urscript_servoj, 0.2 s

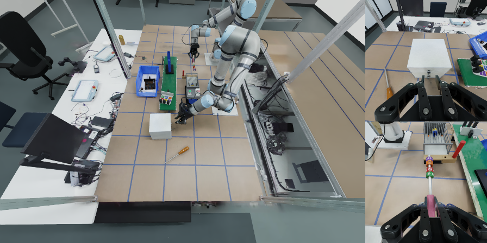R joints 82 -107 143 -120 -60 -102, 304 -142 130, -2 51 -86, 100 5 1, 20. L joints -28 -92 -132 -22 57 50, 471 659 182, 64 5 -77, 7 -100 0, 35. Camera 461 1142 1032, -4 -49 -87, -100 0 5
servoj([1.4337, -1.8681, 2.4922, -2.0991, -1.0422, -1.7762]) # right
rq_move(196) # right
servoj([-0.4893, -1.5997, -2.3095, -0.3848, 0.9890, 0.8668]) # left
rq_move(155) # left

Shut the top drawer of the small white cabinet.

rq_move(254) # right
servoj([-0.4827, -1.5474, -2.3072, -0.4334, 1.0299, 0.8162]) # left
rq_move(114) # left
